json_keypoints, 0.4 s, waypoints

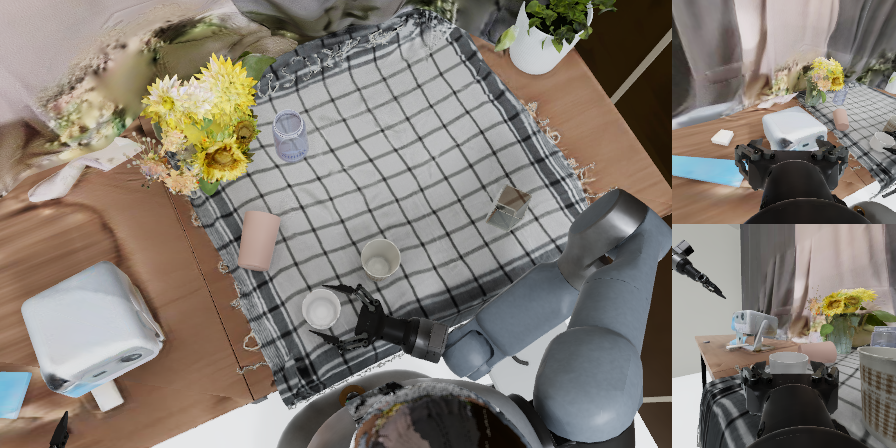R 302 3 52, 64 77 -2, 77 -64 2, 86. L 295 456 261, 75 -31 -58, -37 -93 3, 103. Camera 113 48 1184, 28 -12 -95, -40 -92 0
{"right": {"points": [224.8, -89.2, 54.7, 261.3, 36.8, 51.3, 342.6, -31.3, 53.0]}, "left": {"points": [204.7, 493.9, 331.3, 272.0, 399.1, 263.0, 317.2, 513.6, 259.6]}}

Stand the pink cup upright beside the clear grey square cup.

{"right": {"points": [249.6, -78.8, 133.5, 269.9, 45.4, 96.7, 358.4, -6.6, 122.0]}, "left": {"points": [204.6, 493.8, 331.2, 271.9, 399.1, 262.8, 317.2, 513.5, 259.6]}}
